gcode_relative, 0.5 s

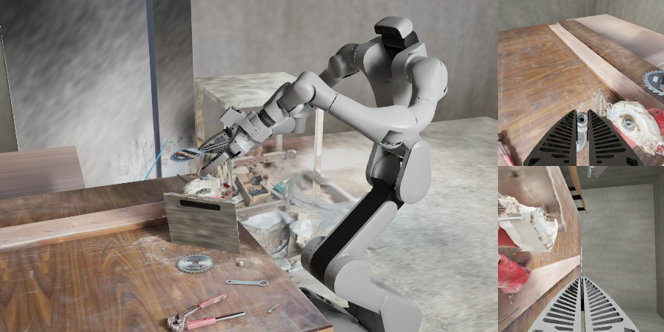R 459 -244 277, 99 0 -16, 16 0 99, 1. L 563 11 303, 59 -43 -68, -58 -81 0, 19. Base. Camera 1224 1480 903, -45 -82 -34, -88 48 0

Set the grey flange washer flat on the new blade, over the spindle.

T1 G91 G1 X0.0 Y0.0 Z0.0 A0.0 B0.0 C0.0 S0.0
T2 G91 G1 X0.0 Y0.0 Z0.0 A0.0 B0.0 C0.0 S7.0
M100 (base) -8.0 23.0 -1.7
